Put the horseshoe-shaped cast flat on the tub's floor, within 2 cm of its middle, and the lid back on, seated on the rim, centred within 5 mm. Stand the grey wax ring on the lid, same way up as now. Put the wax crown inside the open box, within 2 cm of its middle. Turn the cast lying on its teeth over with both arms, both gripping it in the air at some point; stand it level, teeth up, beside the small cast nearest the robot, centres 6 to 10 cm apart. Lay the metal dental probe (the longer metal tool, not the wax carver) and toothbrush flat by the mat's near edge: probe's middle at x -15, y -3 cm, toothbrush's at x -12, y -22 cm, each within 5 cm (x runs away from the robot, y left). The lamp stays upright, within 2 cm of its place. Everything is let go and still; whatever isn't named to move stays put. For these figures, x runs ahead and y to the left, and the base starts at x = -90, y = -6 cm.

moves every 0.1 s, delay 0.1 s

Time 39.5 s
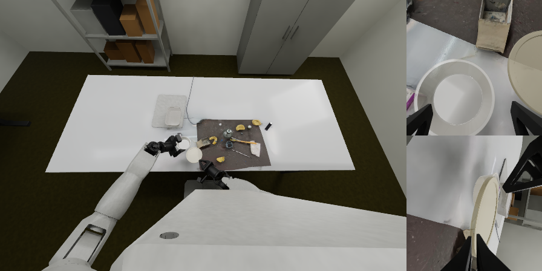C569 R497711286434542562469409529005e616642200 L470710311560574530546498411077e408636196 E500569

R499498500 L527494514495500513492
L525493512496501510492
L529489514496501508492
L528493514494501513492
L522493514496501510492
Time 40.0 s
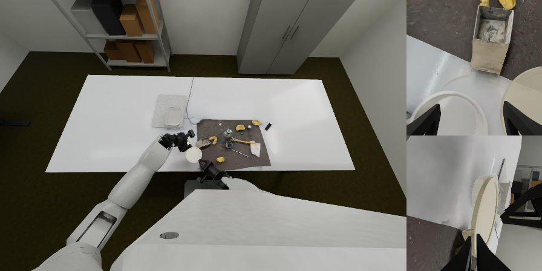C569 R497711286433542562469409529005e616642200 L481709315543588521546499411061e412639207 E500569

L528490516497501509492
L527492516495500513492
L525496509495501510492
L529490517496501509492e564523510
L528491519495500514492e596530499
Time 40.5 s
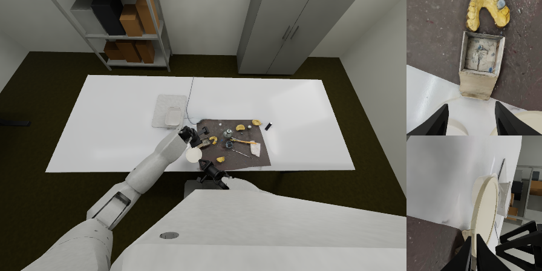C569 R497711286434542562469409529005e616642200 L495708319527595512543499410045e421643223 E500569

L528497511494499513492e600528493
L544501501490500514492e610524499
L548501501488499515494e610518506
L544499506489499516500e603511513
L536497507491498514500e588506512
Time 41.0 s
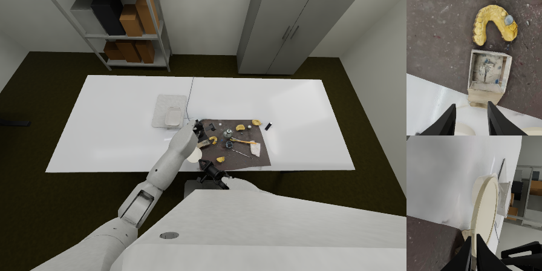C569 R497711286433542562469409529005e616642200 L501707323513599508542502409031e444650223 E500569

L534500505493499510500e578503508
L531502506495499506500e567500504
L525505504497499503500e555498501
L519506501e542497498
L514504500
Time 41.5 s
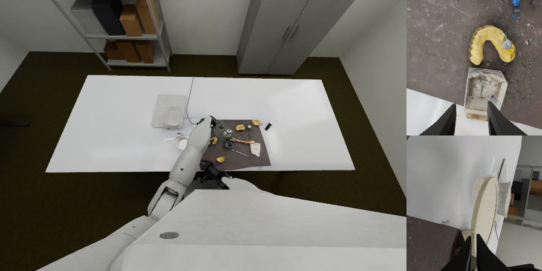C569 R497711286433542562469409529005e616642200 L511709326501600502543501410031e469652225 E500569

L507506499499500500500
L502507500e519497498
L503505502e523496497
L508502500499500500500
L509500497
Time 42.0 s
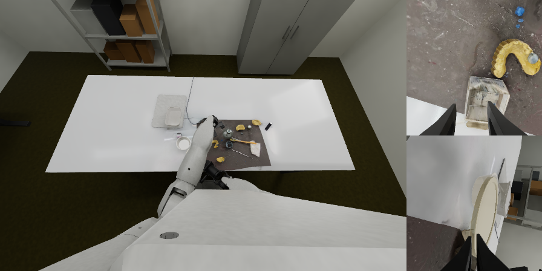C569 R497711286433542562469409529005e616642200 L513711327500600501544501410031e478651224 E500569

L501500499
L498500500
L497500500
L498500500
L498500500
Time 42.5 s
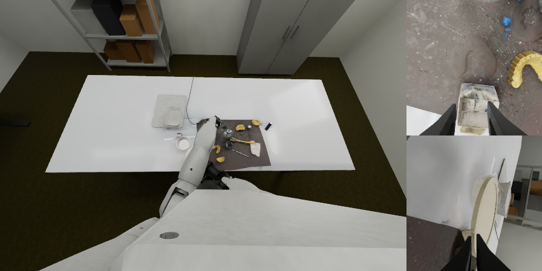C569 R497711286433542562469409529005e616642200 L515712326501600500543500410031e480651224 E500569

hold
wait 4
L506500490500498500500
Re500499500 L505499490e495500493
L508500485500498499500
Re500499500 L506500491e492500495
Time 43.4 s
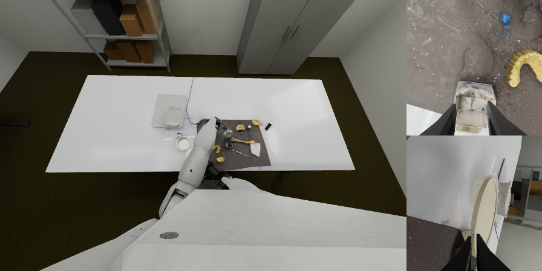C569 R497711286433542562469409529005e616642200 L516712324500600500545500411031e479651222 E500569

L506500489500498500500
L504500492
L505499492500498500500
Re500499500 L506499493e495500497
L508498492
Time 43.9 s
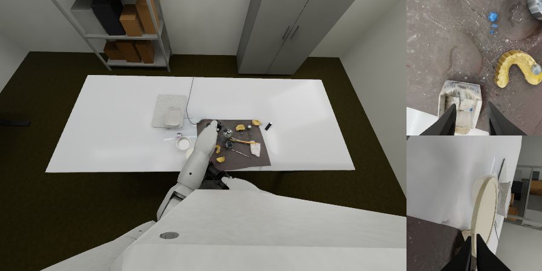C569 R497711286433542562469409529005e616642200 L517713320500600500548500412031e478651220 E500569

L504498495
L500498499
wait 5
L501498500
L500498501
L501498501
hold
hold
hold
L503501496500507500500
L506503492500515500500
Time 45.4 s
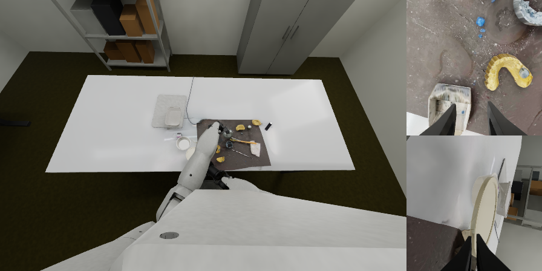C569 R497711286433542562469409529005e616642200 L519713318501600500546500411031e477651218 E500569

L507506490500519500500e499499494
L506507490500519500500e500499493
L508516489500510500500
Re500499500 L505513492e495499499
L506519489
